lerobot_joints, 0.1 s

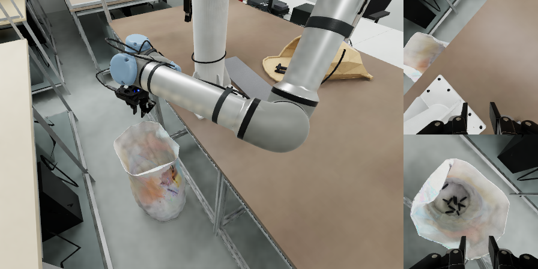R joints -39 -49 92 -82 67 -103, -375 4 49, -20 16 -97, -60 76 25, 33. L joints 8 -89 -157 -75 -97 131, 20 257 266, -28 -6 -96, 70 67 -25, 33. Camera -474 -682 634, 34 57 -75, 85 -52 -2
{"right_j1.pos": -39.5, "right_j2.pos": -49.2, "right_j3.pos": 91.7, "right_j4.pos": -82.3, "right_j5.pos": 66.9, "right_j6.pos": -102.9, "right_grip.pos": 38, "left_j1.pos": 7.6, "left_j2.pos": -88.6, "left_j3.pos": -156.6, "left_j4.pos": -75.2, "left_j5.pos": -97.0, "left_j6.pos": 130.9, "left_grip.pos": 37}

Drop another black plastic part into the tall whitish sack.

{"right_j1.pos": -35.6, "right_j2.pos": -58.8, "right_j3.pos": 105.9, "right_j4.pos": -87.9, "right_j5.pos": 68.4, "right_j6.pos": -103.8, "right_grip.pos": 37, "left_j1.pos": 7.6, "left_j2.pos": -88.6, "left_j3.pos": -156.6, "left_j4.pos": -75.2, "left_j5.pos": -97.0, "left_j6.pos": 130.9, "left_grip.pos": 37}
